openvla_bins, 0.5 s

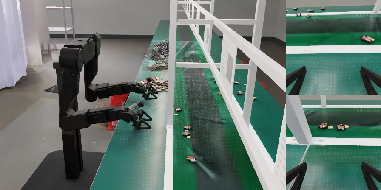R 38 160 1706, 93 35 6, -7 34 -94, 99. L 95 0 2138, 94 35 4, -10 37 -92, 99. Camera 785, 0 -94 -34

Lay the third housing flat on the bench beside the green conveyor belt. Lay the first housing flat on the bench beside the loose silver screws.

151 128 120 131 119 147 249 147 133 107 126 142 164 253
